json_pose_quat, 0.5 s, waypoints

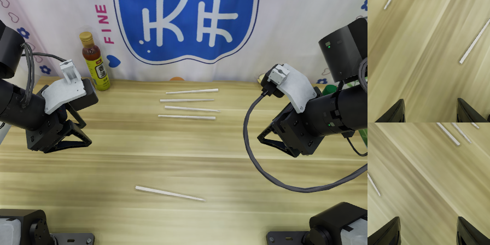R 173 -169 195, 37 39 -84, 72 -69 0, 52. L 183 194 172, 20 -48 -85, -90 -44 4, 46. Camera -82 6 555, 60 -2 -80, -1 -100 2
{"right": {"position": [0.173, -0.169, 0.195], "rotation": [0.110, -0.883, -0.378, -0.257], "gripper": 0.052}, "left": {"position": [0.183, 0.194, 0.172], "rotation": [0.158, 0.820, -0.504, 0.220], "gripper": 0.046}}

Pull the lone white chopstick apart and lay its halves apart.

{"right": {"position": [0.114, -0.081, 0.097], "rotation": [0.186, -0.767, -0.560, -0.251], "gripper": 0.032}, "left": {"position": [0.140, 0.126, 0.062], "rotation": [0.243, 0.621, -0.716, 0.206], "gripper": 0.028}}
